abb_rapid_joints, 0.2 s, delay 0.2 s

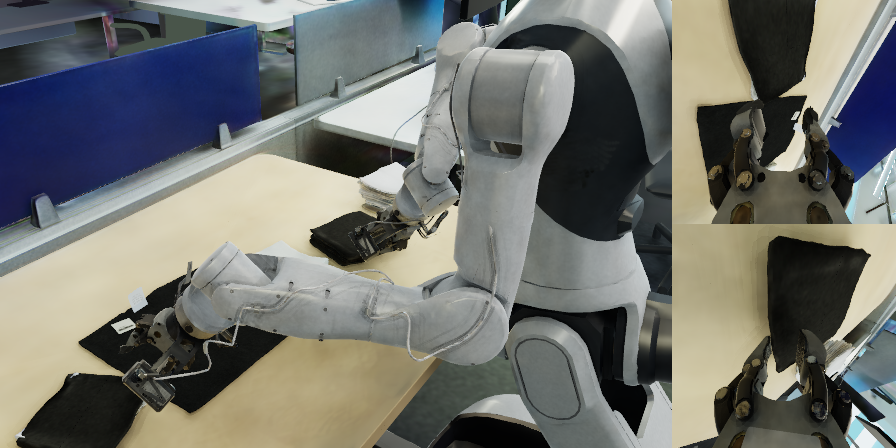R joints -2 -83 -42 -100 -38 46 71, 365 -65 39, 56 -17 -81, 77 -24 59, 35. L joints 85 -76 -118 -94 -11 52 -8, 437 536 93, 66 27 -70, 65 27 71, 50. Camera -241 953 740, 51 -71 -48, -82 -58 -1
T_ROB_R: MoveAbsJ [-1.6,-83.4,-42.4,-100.2,-38.0,46.1,70.7], vmax, fine, tool0;
T_ROB_R: g_MoveTo 34.9;
T_ROB_L: MoveAbsJ [85.4,-76.0,-117.6,-93.7,-11.5,51.5,-7.5], vmax, fine, tool0;
T_ROB_L: g_MoveTo 49.8;

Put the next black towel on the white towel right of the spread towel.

T_ROB_R: MoveAbsJ [-1.5,-83.6,-42.6,-100.0,-38.2,46.2,71.0], vmax, fine, tool0;
T_ROB_R: g_MoveTo 0.0;
T_ROB_L: g_MoveTo 50.2;
